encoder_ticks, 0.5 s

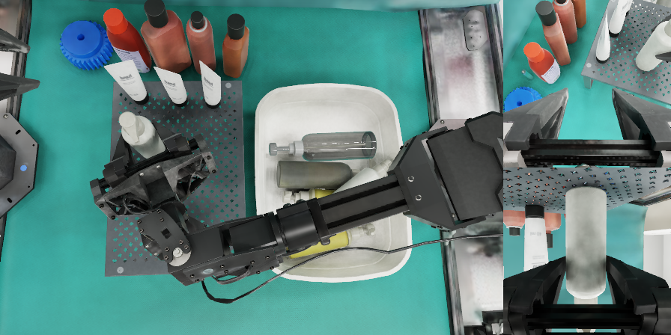R joints 17 40 -33 -62 79 -87, 6 123 213, 79 39 -48, -43 90 2, 40. L joints 22 -58 47 -1 54 1, 80 261 278, 26 -68 -68, -93 -36 0, 46. Camera -127 -8 691, 18 -5 -98, 0 -100 5
2236,2501,1670,1346,2943,1054,40,2295,1385,2586,2036,2658,2058,46

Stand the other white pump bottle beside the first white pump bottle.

2236,2504,1664,1347,2945,1052,57,2295,1385,2586,2036,2658,2058,47
